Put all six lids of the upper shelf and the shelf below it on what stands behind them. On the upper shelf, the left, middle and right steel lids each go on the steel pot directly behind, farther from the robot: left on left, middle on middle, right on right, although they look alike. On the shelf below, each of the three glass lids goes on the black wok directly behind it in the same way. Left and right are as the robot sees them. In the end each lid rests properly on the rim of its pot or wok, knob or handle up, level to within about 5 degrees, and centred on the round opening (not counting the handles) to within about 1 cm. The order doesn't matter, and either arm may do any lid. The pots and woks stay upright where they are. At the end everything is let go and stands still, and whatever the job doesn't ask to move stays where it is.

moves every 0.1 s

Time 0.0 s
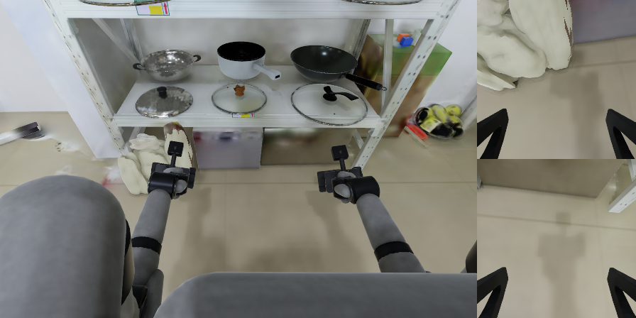C545 R585658384511568573598482502089e576603267 L447656385488567573598519499089e458602268

R500493500e500493500 L500493500e500493500 B500500499
R500487500e500486500 L497487499e500486500
R500481500e500480500 L497482499e500480499
R500478500e500478500 L498479499e500478500
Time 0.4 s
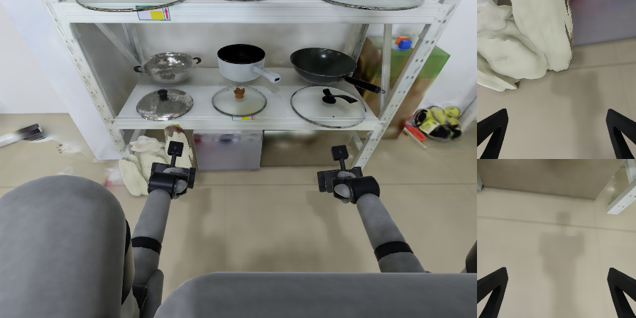C545 R585658384511568573598482502089e576603267 L447656385488567573598519499089e458603268

R500477500e500478500 L499478499e500478500
R500478500e500478500 L499478499e500478500
R500479500e500478500 L499479500e500478500
R500479500e500478500 L499479500e500478500
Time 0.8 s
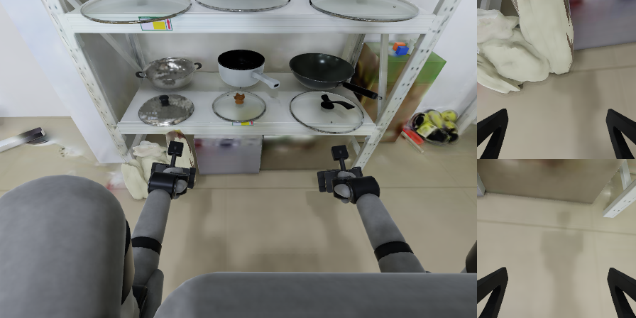C545 R585658384511568573598482502089e576603267 L447656385488567573598519499089e458603268

R500478500e500478500 L499478500e500478500
R500477500e500478500 L499478499e500478500
R500478500e500478500 L499479499e500478500
R500478500e500478500 L498479499e500478500
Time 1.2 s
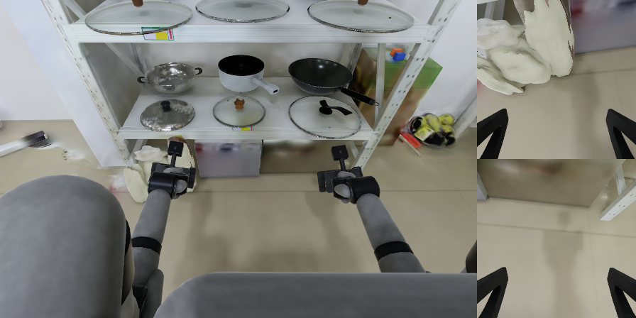C545 R585658384511568573598482502089e576603267 L447656385488567573598519499089e458603268

R500478500e500478500 L498478500e500478500
R500478500e500478500 L499478500e501478500
R500478500e500477500 L499479499e501478500
R500478500e500477500 L499479499e500478500
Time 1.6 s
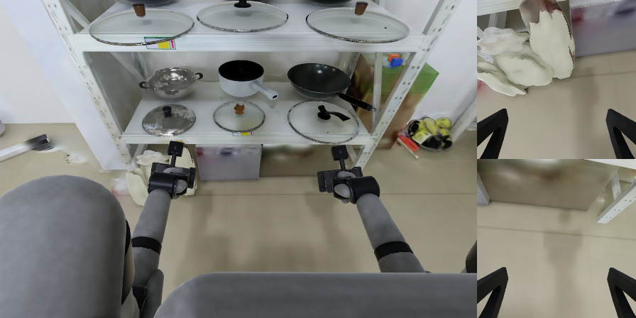C545 R585658384511568573598482502089e576603267 L447656385488567573598519499089e458603268

R500478500e500478500 L499478500e500478500
R500478500e500478500 L499478500e500478500
R500478500e500478500 L499479499e500478500
R500478500e500478500 L499479499e500478500
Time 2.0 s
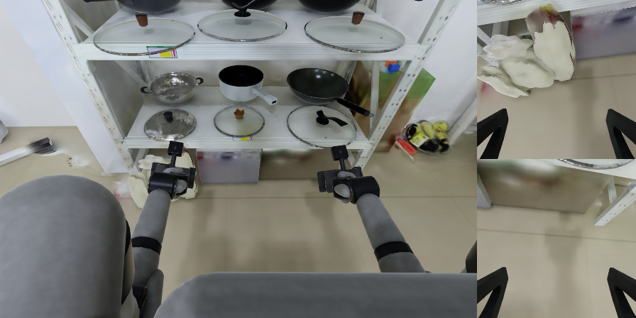C545 R585658384511568573598482502089e576603267 L447656385488567573598519499089e458603268

R500478500e500478500 L499479499e500478500
R501478500e500478500 L498479499e500478500
R501478500e500477500 L498478500e500477500
R500478500e500478500 L499478500e500477500
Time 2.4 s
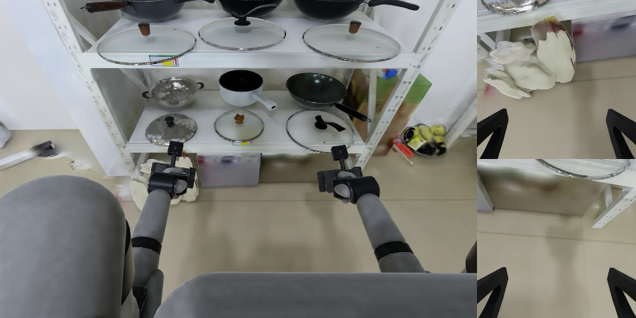C545 R585658384511568573598482502089e576603267 L447656385488567573598519499089e458603268

R500478500e500478500 L500478500e500478500
R500478500e500478500 L500478500e500478500
R500478500e500478500 L499478500e500478500
R500478500e500478500 L499478500e500478500
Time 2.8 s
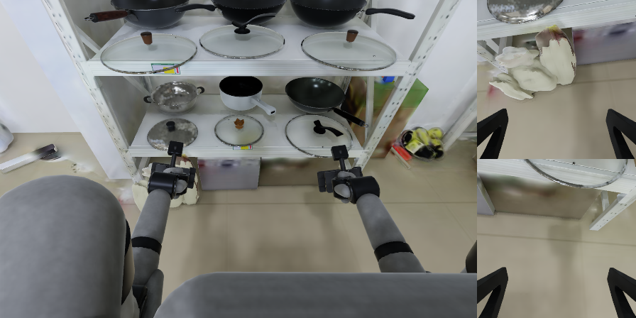C545 R585658384511568573598482502089e576603267 L447656385488567573598519499089e458603268

R500478500e500478500 L499478500e500478500
R500478500e500478500 L499478500e500478500
R500478500e500477500 L499479499e500478500
R500478500e500477500 L499478499e500478500
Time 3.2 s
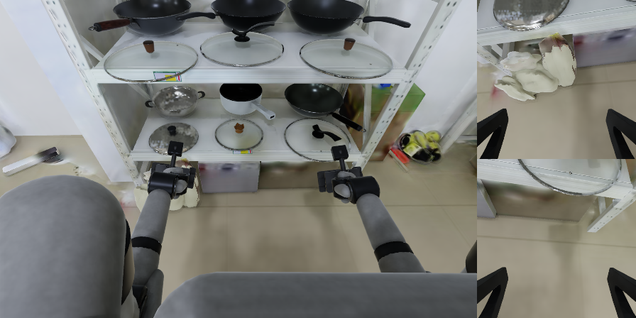C545 R585658384511568573598482502089e576603267 L447656385488567573598519499089e458603268

R500478500e500478500 L499478500e500478500
R500478500e500478500 L500478500e500478500
R500478500e500478500 L500478500e500478500
R500478500e500478500 L499478500e500478500
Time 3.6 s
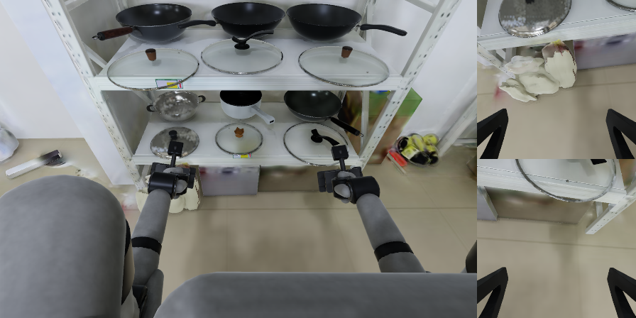C545 R585658384511568573598482502089e576603267 L447656385488567573598519499089e458603268

R500478500e500478500 L499479499e500478500
R500478500e500478500 L499479499e500478500
R500478500e500478500 L499478500e500477500
R500478500e500478500 L499478500e500477500
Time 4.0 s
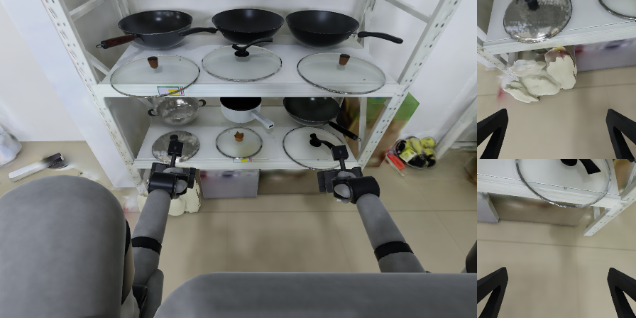C545 R585658384511568573598482502089e576604267 L447656385488567573598519499089e458603268

R500485500e500485500 L499485500e500485500
R500492500e500492500 L500492500e500492500
R500497500e500497500 L500497500e500497500
Re500499500 Le500499500
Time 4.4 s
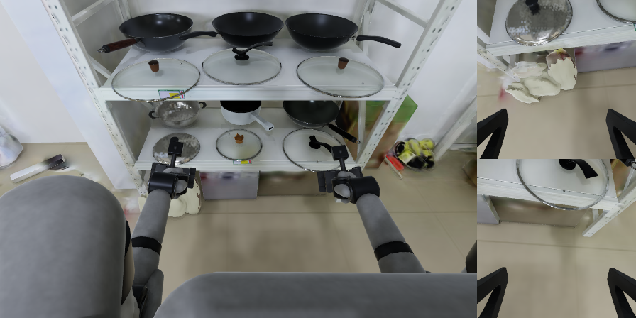C545 R585658384511568573598482502089e576603267 L447656385488567573598519499089e458603268

Re500499500 Le500499500
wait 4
R503492502502501500500 L498492501502499500500
R505484504503502501500 L497485503503499499500
R510464511507504502500 L494464508508498499500
R515450515511505502500 L490451509511497498500
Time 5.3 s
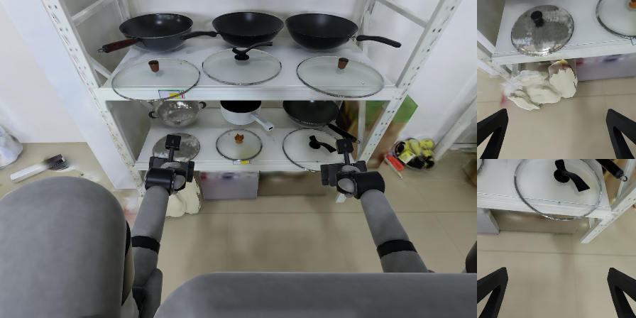C545 R588649387512563577599484498089e576603267 L447647388488561578598518502089e458603268

R518438519514506502495 L486438511513496497500
R519434520515507502495 L486434511514495497500
R520430522515507503495e490497512 L486430512515496497493e508501501
R519426524516507504500e488495517 L487431512516496496493e510500505
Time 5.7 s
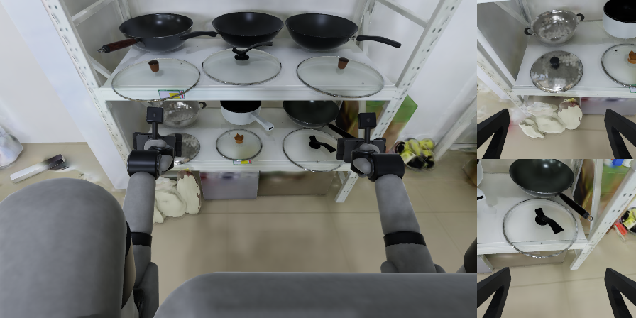C545 R597624394519547586598488486084e575603270 L440620393485545588599512511084e458603267

R517423525517506504500 L489432513516497495494
R516425525517505503500 L490430514516498496500
R516431522515504503495 L490430514515499496500
R516435520514504502495 L493434514515499496500
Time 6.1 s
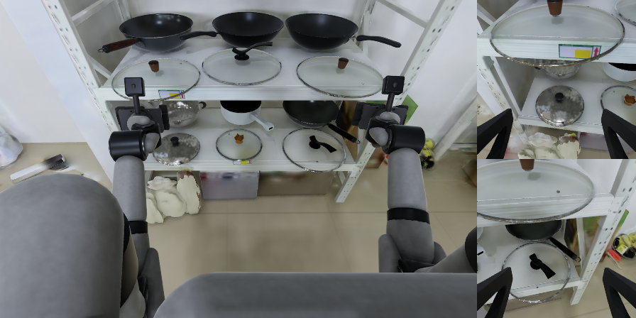C545 R604598403523529593597495478080e573599277 L435596397483529594599504517081e460602271

R512450515511503502500 L496453510511500497500
R508463512509502502500e491491516 L498466507508500498500
R505481507505502501500e490495510 L498478504505500499500
R501490504 L500484503504500499500
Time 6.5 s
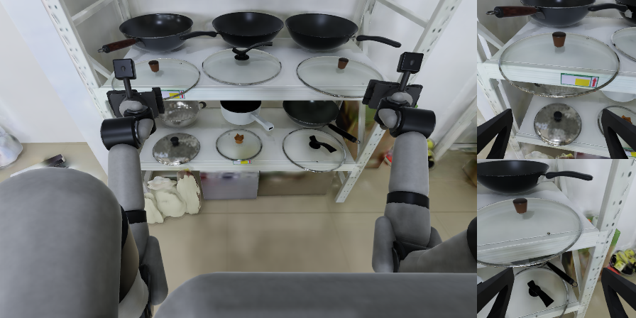C545 R607585407526520595596499474078e571596283 L434586399483521596598501518081e460601274

R499496502 L501490502
R499496502 L500492501
R499497501 L500493501
R499498501 L500493501
R499498501 L500493501
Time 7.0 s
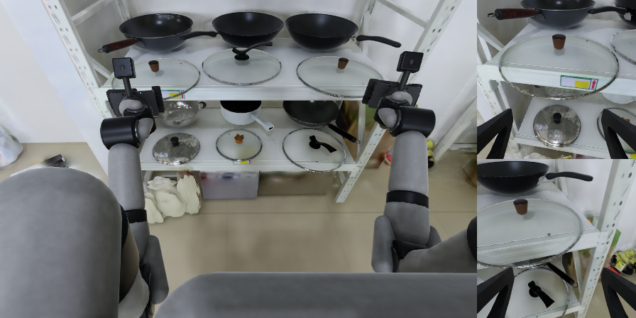C545 R607585407526519595596499474078e571596283 L434586399483521596598500518081e460601274

R500498501 L501493501
R500498501 L501494501
L501496500
L500497500
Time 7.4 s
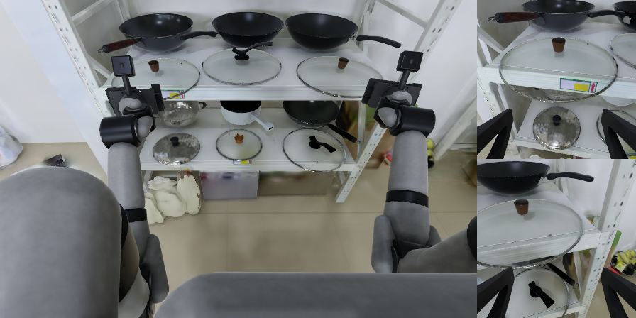C545 R607584407526519595597499474078e571596283 L434584399483520597598500518081e460600275

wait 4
B505501500
B510501500
B515502500
B518503500
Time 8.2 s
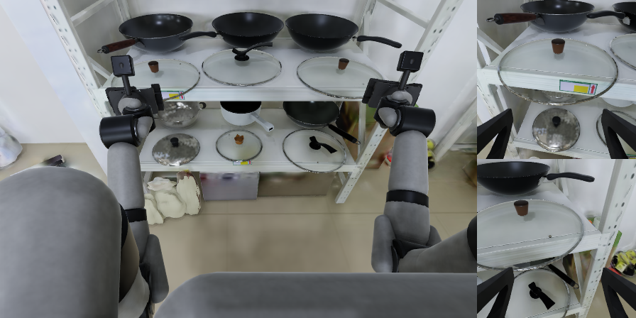C545 R607584407526519595597499474078e571596283 L434584399483520597598500517081e460600275

B519503500
B519504500
B519504500
B519504500
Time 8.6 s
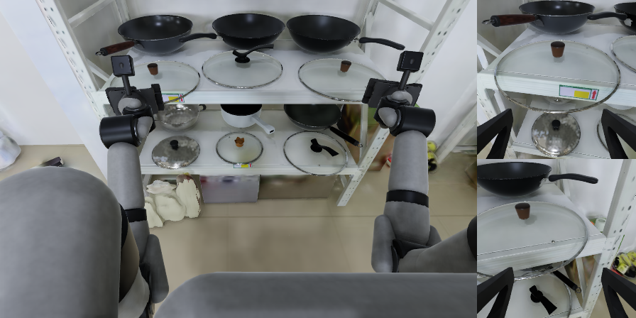C545 R607584407526519595597499474078e571596283 L434584399483520597598500517081e460600275

B520504499
B520503500
B520503500
B519503500
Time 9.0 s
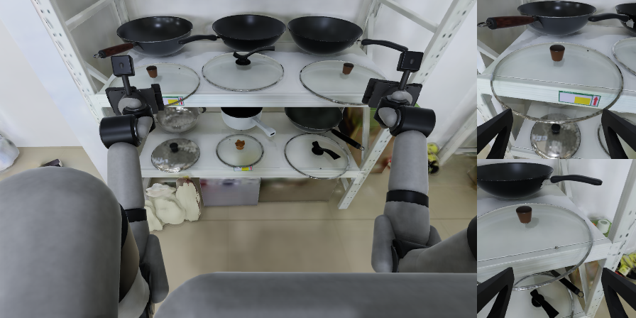C545 R607584407526519595597499474078e571596283 L434584399483519597598500517081e460600275

B519504500
B519504500
B519504500
B519504500
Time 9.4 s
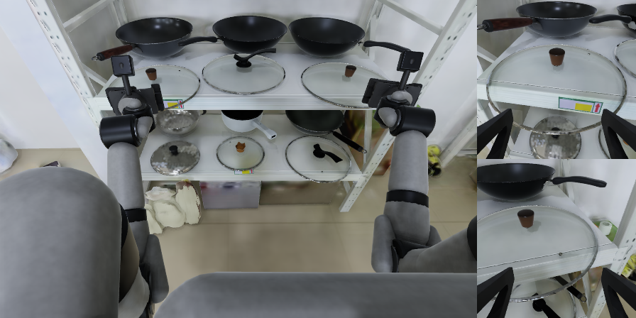C545 R607584407526519595597499474078e571596283 L434584399483519597598500517081e460600275

B519504500
B519504500
B519503500
B519503500
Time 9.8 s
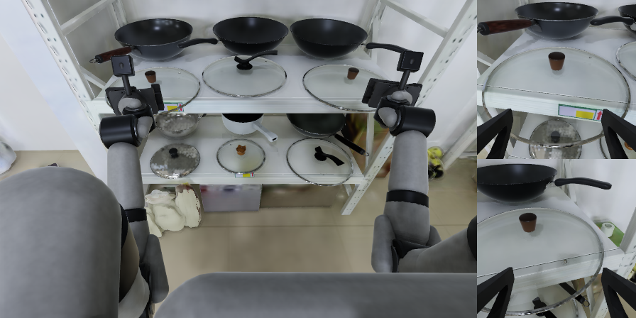C545 R607584407526519595597499474078e571596283 L434584399483519597598500517081e460600275

B520503500
B520504500
B520504500
B519504500
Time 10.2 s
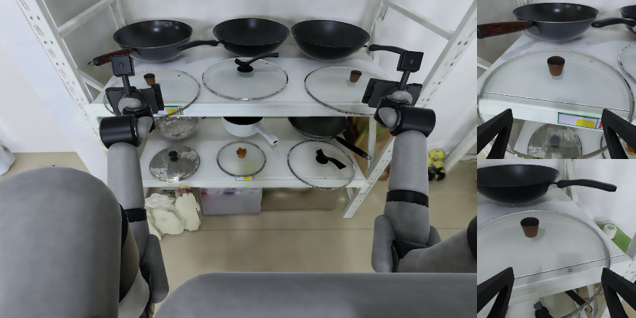C545 R607584407526519595597499474078e571596283 L434584399483519597598500517081e460600275

B519504500
B519504500
B519504500
B519503500
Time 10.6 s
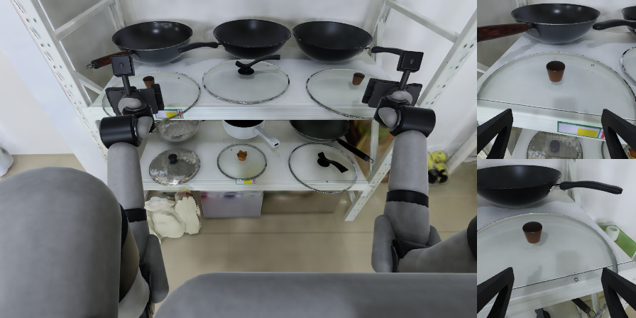C545 R607584407526519595597499474078e571596283 L434584399483519597598500517081e460600275

B519503500
B519503500
B519504500
B519504500
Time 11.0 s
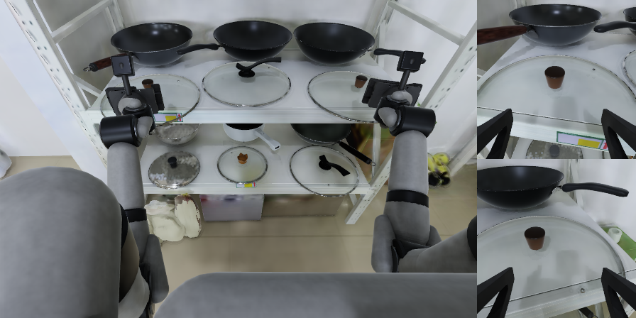C545 R607584407526519595597499474078e571596283 L434584399483519597598500517081e460600275

B520504500
B520504500
B520504500
B519504500
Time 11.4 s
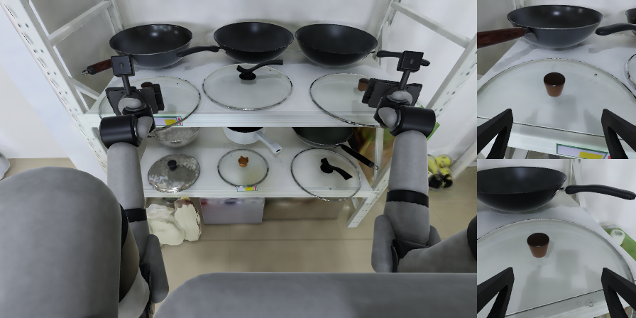C545 R607584407526519595597499474078e571596283 L434584399483519597598500517081e460600275

B519503500
B519503500
B519503500
B519504500
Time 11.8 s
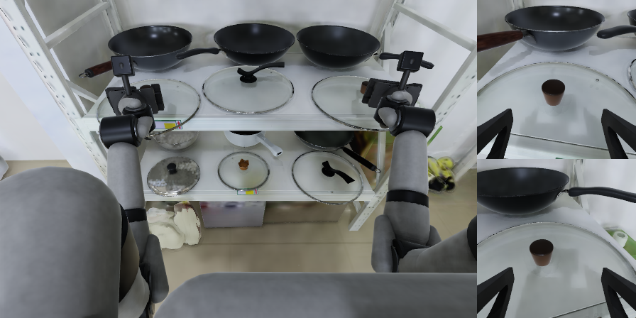C545 R607584407526519595597499474078e571596283 L434584399483519597598500517081e460600275

B519504499
B519504500
B519504500
B520504500
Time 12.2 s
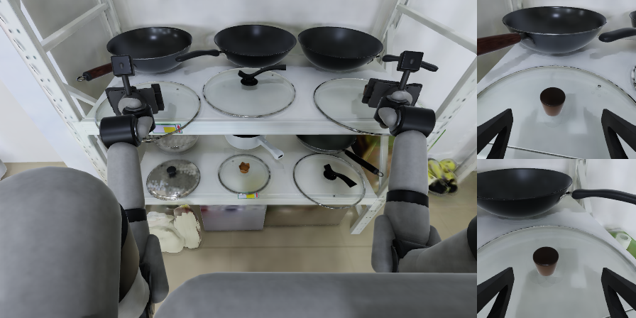C545 R607584407526519595597499474078e571596283 L434584399483519597598500517081e460600275

B520504500
B520503500
B515503500
B509502500
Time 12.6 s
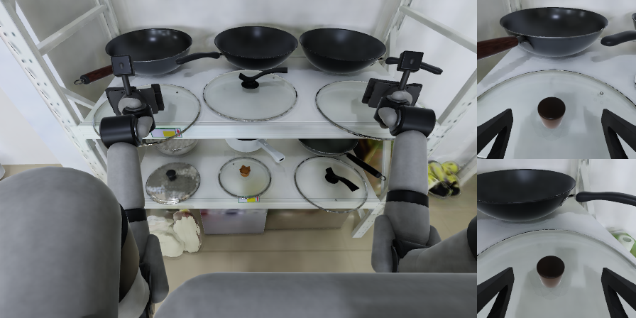C545 R607584407526519595597499474078e571596283 L434584399483519597598500517081e460600274

hold
hold
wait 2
R500506505498500501500 L499506505497500500500
R500514510495500502500 L497514510494500499500
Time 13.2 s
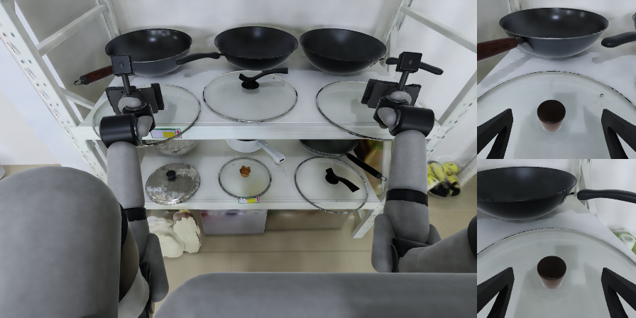C545 R607587408525522594597500474078e571595284 L433585400483521596598500517081e460600276

R501524519492500503495 L495526519491500499493
R501527525491500504495 L494534524489501498493
R503520524494500503490 L494527523492500499490
R504509522499500501493 L495515521496500500494
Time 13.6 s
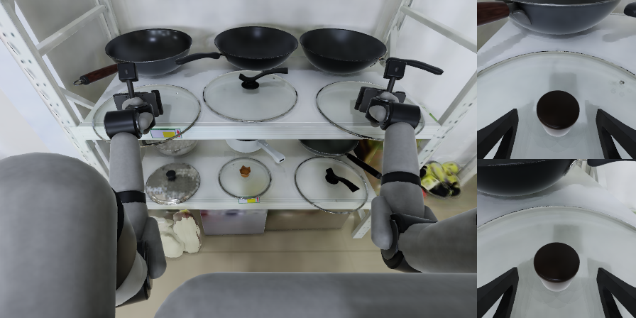C545 R608598417524533591597501474068e571589291 L430596408483532593598499518069e459595282

R504502514501500500495 L499505515499500500495
R501500508 L501504509
R501498503 L502501504
R501497501 L501502501
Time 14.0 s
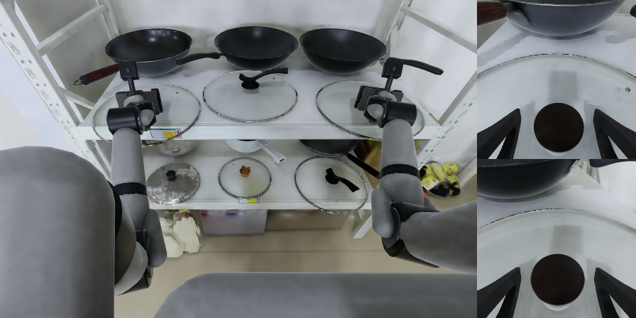C545 R608599420524533591597501474066e571586294 L429597411483532593598499518066e459593285

R501497500 L502502501
R501498500 L502502501
R501498500 L502502501
R501497500 L501502501
R501497500
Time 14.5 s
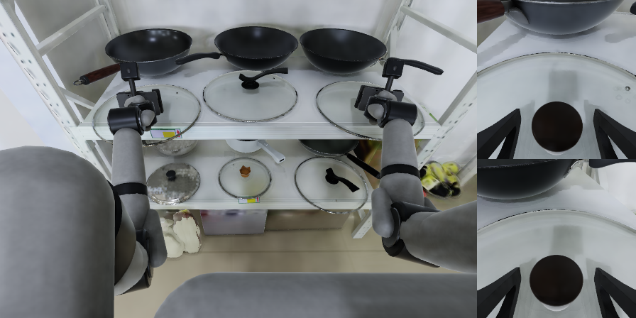C545 R609599420524532591597501474066e571586294 L430598411484533593598499518066e459593285

hold
hold
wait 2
R500499500500500500460 L501499500500500500460
R500499500500500500460 L501498500500500500460
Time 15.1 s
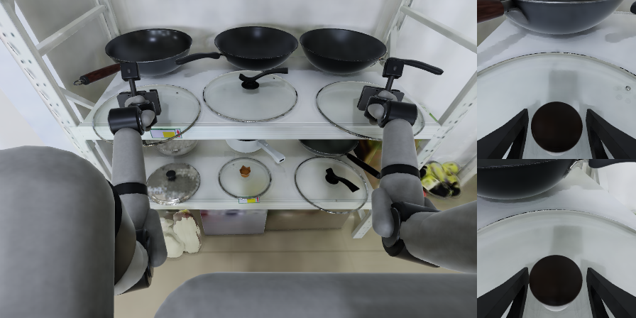C545 R609599420524532591597501474044e571586294 L430598412484533593598499518044e459593285

R500499500500500500460 L500498500500500500460
R500499500500500500465 L500499499500500500466
R500499500500500500465 L500499499500500500465
R500499500500500500465 L500499499500500500465
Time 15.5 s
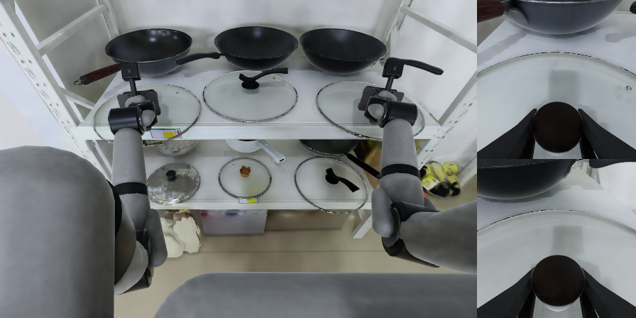C545 R609599420524532591597501474036e571586294 L430598412484533593598499518036e459593285

R500493496 L501493495
R501487493 L502488491
R500474487 L507472486
R499461484501499499490 L511462484
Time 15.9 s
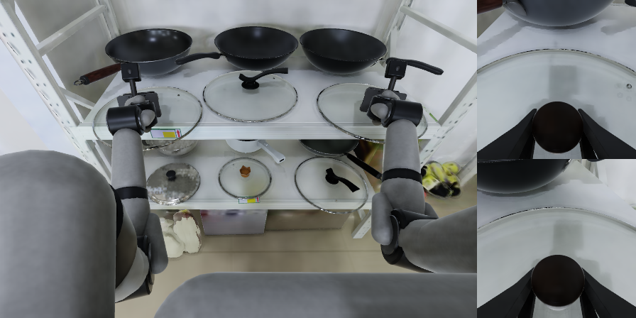C545 R608598415524537590596502474036e571588292 L432597407484538591598499517036e460594284

R500445484503499499490 L517443491504500501490
R500433488504500498490 L519429498506500502490
R497429494505499499490 L515421502507500502490
R499430499505500499490 L510416504507500501490
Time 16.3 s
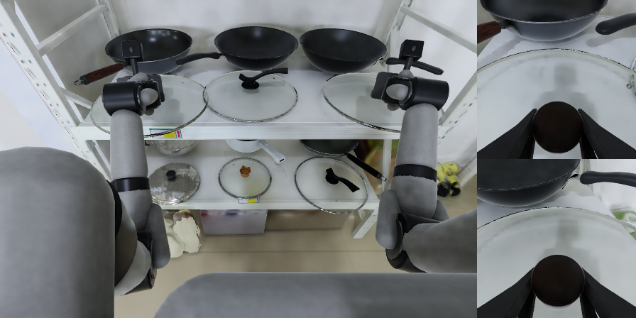C545 R608582410523538589597502474036e573588291 L439581404485539591599500517036e460593286

R501438502505500498490 L504427503506500501490
R500446503506500498490 L499439502506499501490
R500460502505500498490 L498456501506499501490e505488512
R500471501504500499490 L499468500505499501490e506492509
